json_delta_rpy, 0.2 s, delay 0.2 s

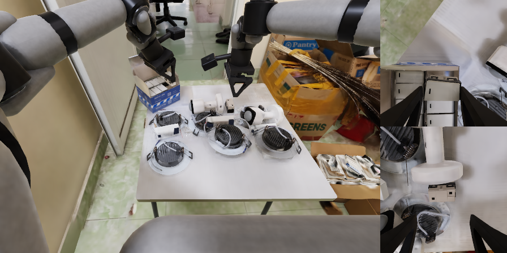R 570 -82 90, 0 0 -100, 100 2 0, 60. L 615 133 114, 29 -32 -90, -76 -65 -1, 41. Base. Camera 63 58 439, 69 0 -72, 0 -100 0

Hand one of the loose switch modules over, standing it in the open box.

{"right": {"grip": 0.68}, "left": {"position": {"x": 0.0, "y": 0.2, "z": -6.1}, "rotation": {"roll": -0.1, "pitch": 0.1, "yaw": -0.1}, "grip": 0.00}}
